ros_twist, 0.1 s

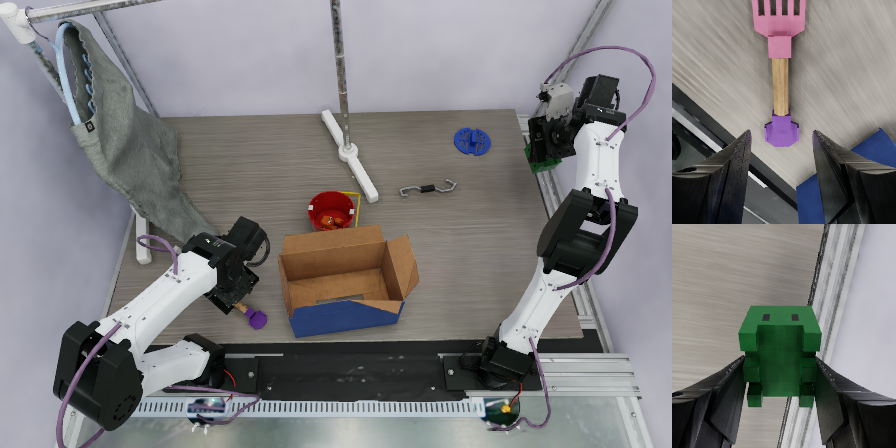R 473 -475 170, 60 -1 -80, 17 -97 14, 52. L 154 251 74, 20 27 -94, 80 -60 -1, 47. Camera -175 17 950, 51 1 -86, -1 -100 -2

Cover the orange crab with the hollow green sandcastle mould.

right_twist: {linear: {x: -0.023, y: 0.094, z: 0.011}, angular: {x: -0.02, y: -0.12, z: 0.12}}
right_gripper: {position: 0.011}
left_twist: {linear: {x: 0.000, y: 0.000, z: 0.000}, angular: {x: 0.00, y: 0.00, z: 0.00}}
left_gripper: {position: 0.046}
